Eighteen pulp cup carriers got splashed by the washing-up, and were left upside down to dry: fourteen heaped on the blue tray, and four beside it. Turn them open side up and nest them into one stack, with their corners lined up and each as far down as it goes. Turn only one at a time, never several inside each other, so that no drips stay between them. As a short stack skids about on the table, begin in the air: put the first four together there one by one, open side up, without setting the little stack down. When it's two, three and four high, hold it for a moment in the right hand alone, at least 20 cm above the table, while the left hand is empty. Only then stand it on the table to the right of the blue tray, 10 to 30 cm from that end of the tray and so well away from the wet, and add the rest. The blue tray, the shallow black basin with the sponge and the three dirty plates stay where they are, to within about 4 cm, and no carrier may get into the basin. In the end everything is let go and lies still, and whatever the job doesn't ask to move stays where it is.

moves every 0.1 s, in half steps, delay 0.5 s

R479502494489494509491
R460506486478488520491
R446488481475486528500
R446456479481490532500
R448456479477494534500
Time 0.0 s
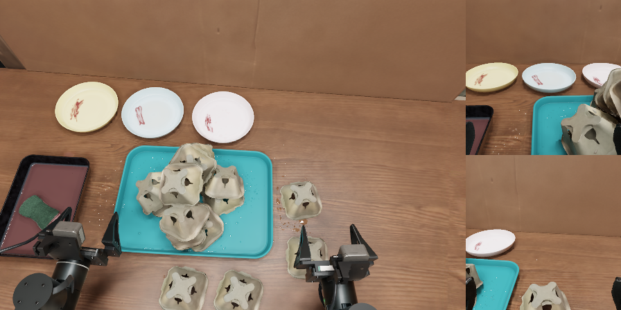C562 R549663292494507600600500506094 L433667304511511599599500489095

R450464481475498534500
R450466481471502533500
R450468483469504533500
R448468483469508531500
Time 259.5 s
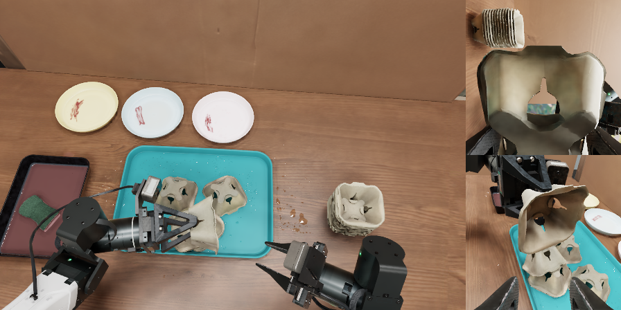C562 R515650278413530539537489592037 L487651290599504512504400497059

R479500492489492509500 L506490497495500492490
R484502496491494509500 L504492498495500494490
R490504497492496505500 L502492500
R496508498492498503500 L500494500
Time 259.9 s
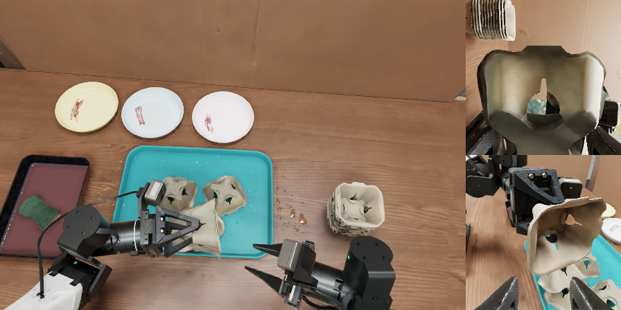C562 R511650277409525532533496594037 L488649288599499510499400500059

R498504500 L500492500
R500504500 L500492500
R498504500 L500492500
R498504500 L500492500
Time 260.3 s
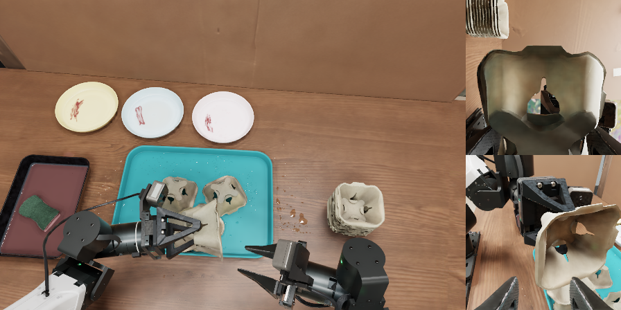C562 R508649276407522528529499596037 L489649288599497510496400503059

R500504500 L500494500
L500494500
L500494500
L500494500
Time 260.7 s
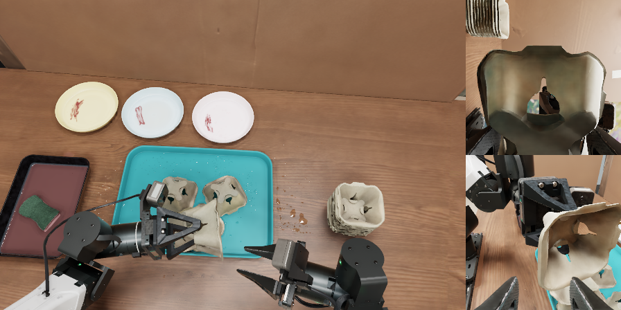C562 R508649276407522528529500596037 L489649288599496511496400503059

L500494500
L500494502
L500494502
L500494502
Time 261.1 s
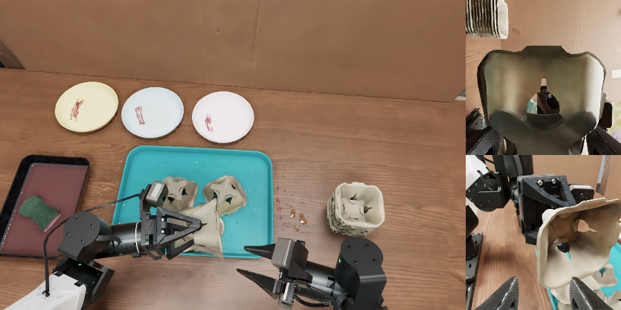C562 R508650276407522528529502596037 L489649288599496511496400503059

L500494502
L500496502
R479510512498500500500 L500496502
R456518522496498502500 L500496502
R452524525488502501500 L500496502
R460526526482508500500
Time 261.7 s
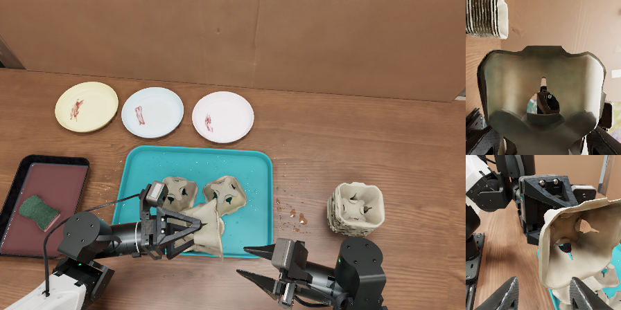C562 R507650276406522527528502596037 L489649288599496511496400503059

R472516525488512499500
R480510522492512499500
R490506517494510499500
R497502512496510498500
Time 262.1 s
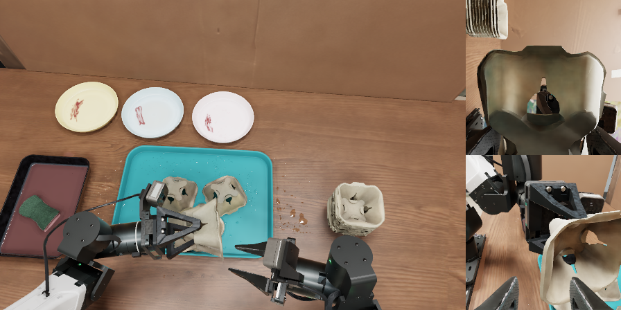C562 R501651277405520522522499597037 L489648288599496511496400503059

R499500510498508498500
R499498508500506500500
R499496506500506500463
R499496506500504500463
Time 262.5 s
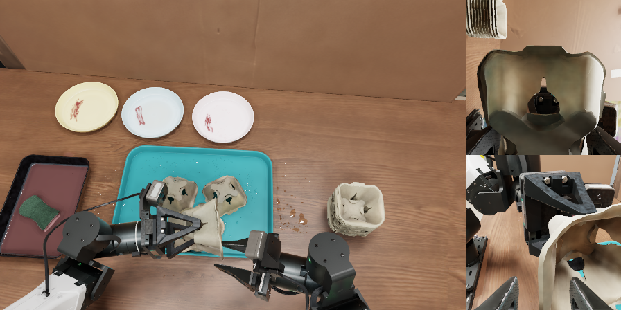C562 R497653279405522523524504597037 L489648288599496511496400502059

R500496504500504500488
R500498502500502500492
R500498502498502500492
R500498500498502500492 L500500496
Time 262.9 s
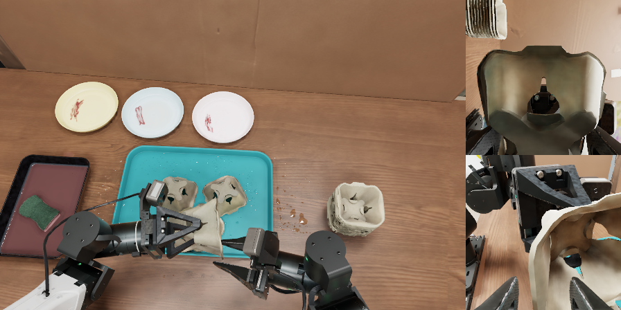C562 R497654280406523524526505597012 L489648288599496511496400502059

L500500496
L502500496
L482504496500500500529
L460506498496498502529
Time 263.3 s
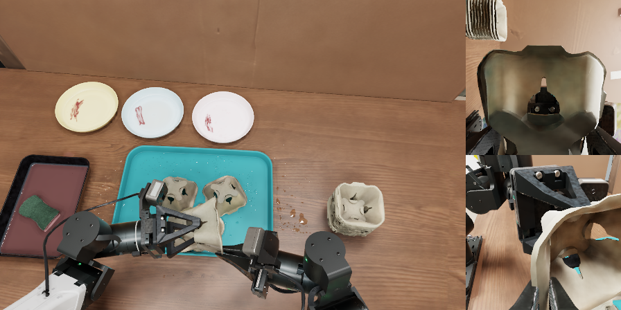C562 R497654280406523525527504596008 L489648289599496512495400503058

R525498506503506494492 L467520513485490507522
R549498513513514487492 L483540528469484513500
R568486522528522477492 L502548542466478519500
R571470526540522472492 L507538558472470523500
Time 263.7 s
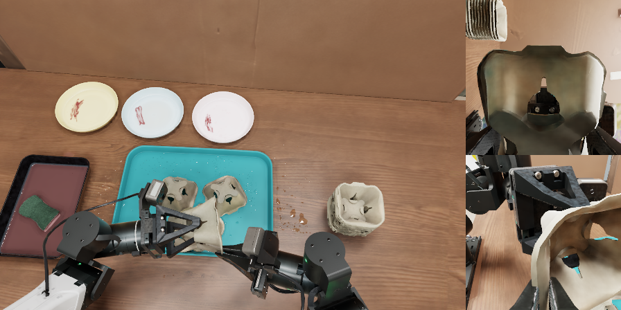C562 R497654280406523526528505596008 L488648289599496512495400503063

R573466529545520464492 L510530563481468528500
R576472535542522458492 L514534563481470532500
R578476537542520454492 L514538563483472536500
R580478537540518450492 L514542563484474540500
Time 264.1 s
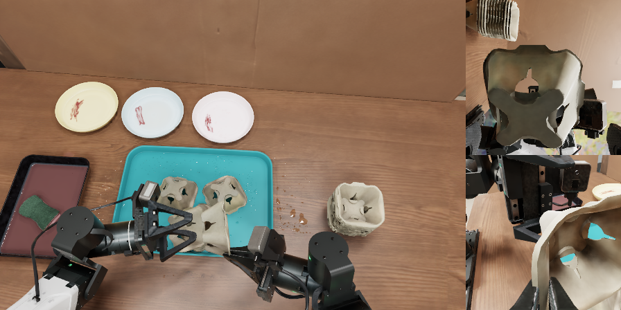C562 R504659280410532532537511592008 L485653291599505515502402519086

R582480537535516446492 L512542561484476544500
R582480535533512443492 L512542559486478545500
R584484536529510441492 L509542557488482547500
R586490536522508440492 L507544556489486549500
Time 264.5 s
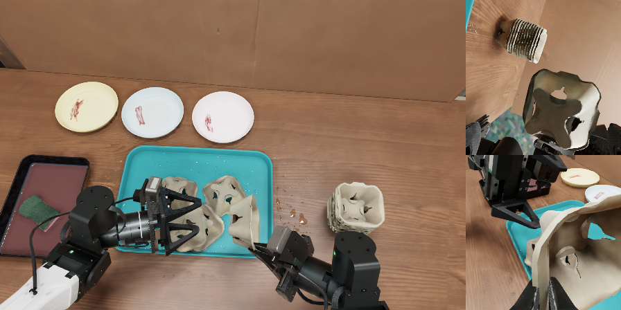C562 R516657283423543546550496587008 L488657299594524524515407535086

R586490534516506438492 L507544554491490551500
R588490534512506439492 L507544552493492553500
R588490534508504437492 L504544548493496553500
R591492532504502437492 L502544546493498553500
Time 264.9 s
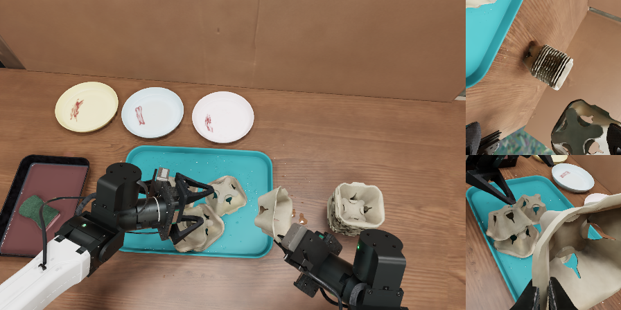C562 R529656287440555558555476580008 L492663307584547526532418547086

R591492532500500438492 L502544546495500553500
R593492529496498438492 L502544544495504555500
R593492527492496438492 L500546540495506555500
R595494527488494439492 L500546540495508555500
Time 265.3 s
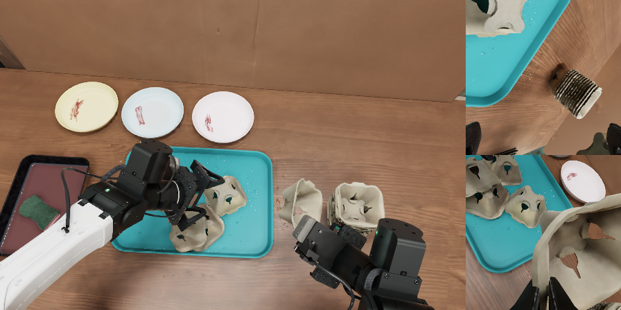C562 R541655291461569561551461577008 L495669314569570521551433555086

R595492527486492441492 L498546538495510555500
R595494525483490443492 L498546538497512553500
R590498522479490448492 L495546535497514551500
R582498518479488452492 L493544531496514547500
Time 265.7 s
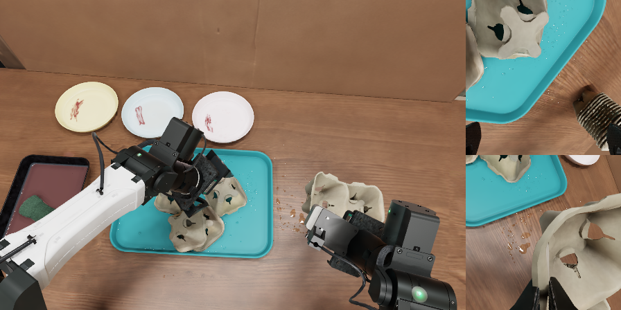C562 R553656295482581556541455579008 L498674320549586513567453557086

R570498516482488459492 L492540525498512540500
R553504511487490469492 L490540517501510534500
R541510508490492477492 L487540509501506528500
R533512507494492480492 L484540505500504524500
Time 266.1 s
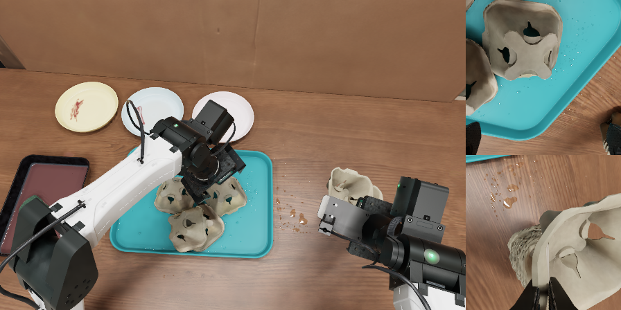C562 R566656299502589546528456585008 L500679325528596505581474553086

R527510510495492484492 L484538501498504522500
R523514506495492486492 L484536499496504520500
R521520506493494489492 L486536499496504520500
R518522504493494491492 L488536499498502518500
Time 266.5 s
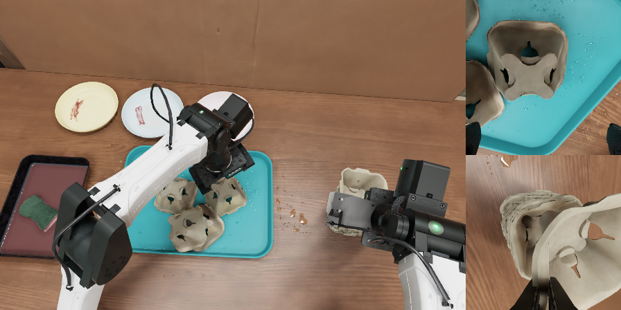C562 R572658300513592537519461590008 L502683328515599503586485548086

R516526502491494491492 L488536497498502518500
R514522501493494493492 L487530495498502516500
R512516499495494494492 L486526497498502516500
R510514499496494496492 L486522495497500514500
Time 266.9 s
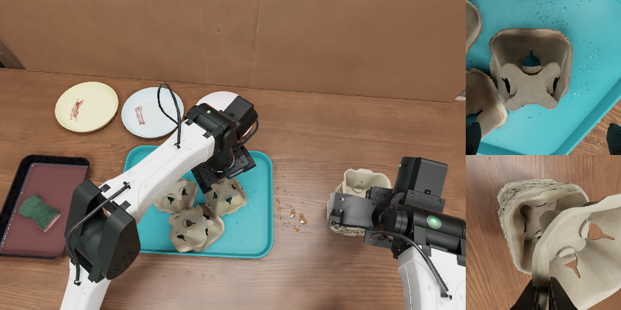C562 R575658301518591537516460590008 L501685329511599502588489546086

R508512499496494496492 L486522495497500514500
R506512499496494496492 L486522495497500514500
R508512501496494496492 L486524495497500512500
R506510499498494498492 L489520495499500510500
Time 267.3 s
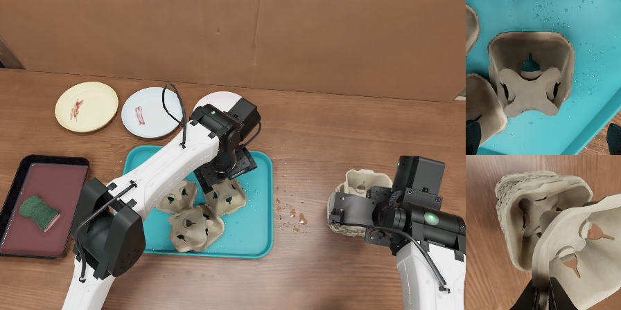C562 R576660302520592535516462591008 L501687330509600502589491545086

R504506500 L491512495499500508500
R502502498 L493510495
L494508497
L496506498
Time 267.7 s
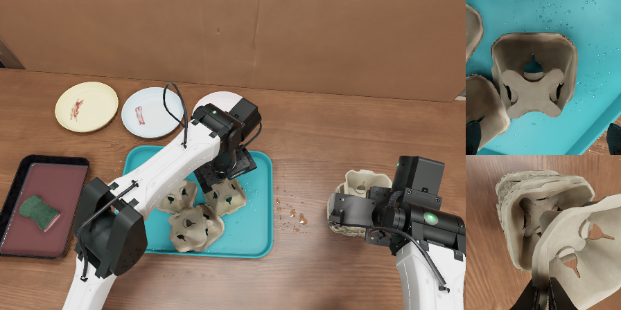C562 R576661302520592534514463592008 L501688329506600501589494545086

hold
hold
hold
hold
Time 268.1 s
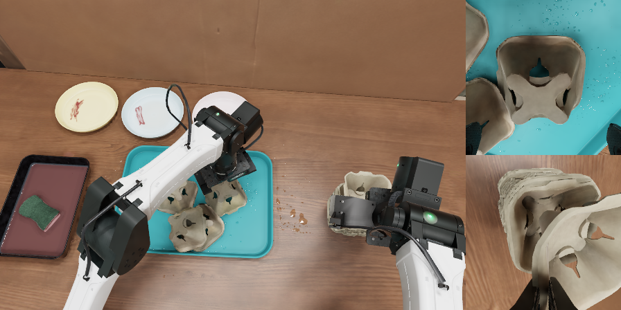C562 R577661302520592534512463592008 L500690329503600502589497545086

hold
R504520502506502497492 L497530494498498500500
R508542503510502495493 L497560490498496502500
R505538493506502497493 L499550492
R501528492 L504536498
R502518498 L509532505
R500518498 L506532503
R500516496 L504532502
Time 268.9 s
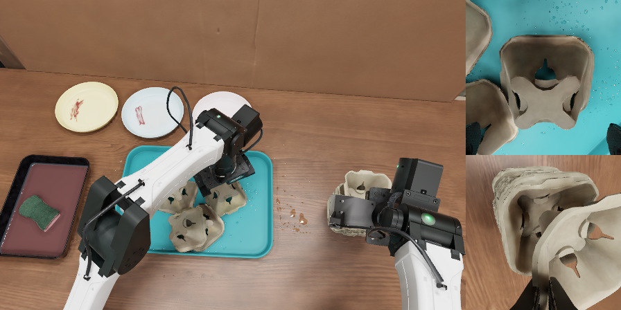C562 R578665303522590537511460591008 L499695328501600499589500545086

R500506498 L506520501
L506512503
R500494500 L506506503
R500492500 L508504503
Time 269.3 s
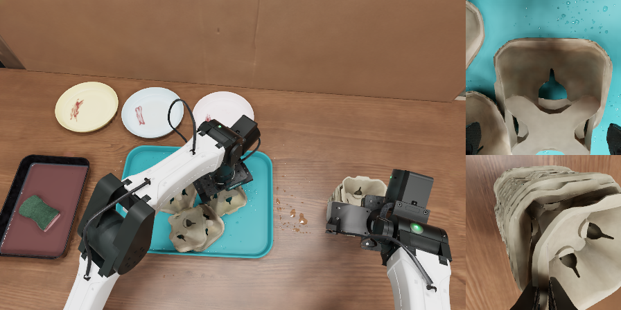C562 R578671302522590537512460591008 L498701327501600499589500546086

R500494500 L506502503
R500494500 L508502503
R500496500500500498526 L506502501502498498460
R500498500500500500526 L504502502500498498460
